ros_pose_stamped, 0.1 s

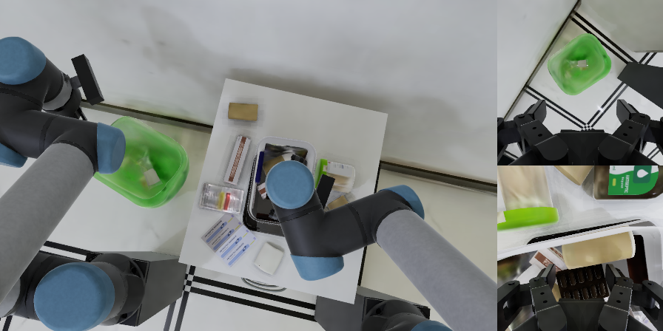R 273 -31 41, 12 -4 -99, -97 21 -12, 59. L 353 427 85, 0 0 -100, -84 -54 0, 85. Camera 125 27 1003, 19 3 -98, 16 -99 0
right_pose: {position: {x: 0.2726, y: -0.0309, z: 0.0413}, orientation: {x: -0.626, y: 0.777, z: -0.053, w: 0.034}}
right_gripper: {position: 0.0589}
left_pose: {position: {x: 0.3526, y: 0.4273, z: 0.0850}, orientation: {x: 0.879, y: -0.477, z: 0.000, w: 0.003}}
left_gripper: {position: 0.0847}

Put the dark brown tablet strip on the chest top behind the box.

right_pose: {position: {x: 0.2719, y: -0.0307, z: 0.0424}, orientation: {x: -0.626, y: 0.778, z: -0.053, w: 0.033}}
right_gripper: {position: 0.0432}
left_pose: {position: {x: 0.3524, y: 0.4273, z: 0.0850}, orientation: {x: 0.879, y: -0.477, z: 0.000, w: 0.003}}
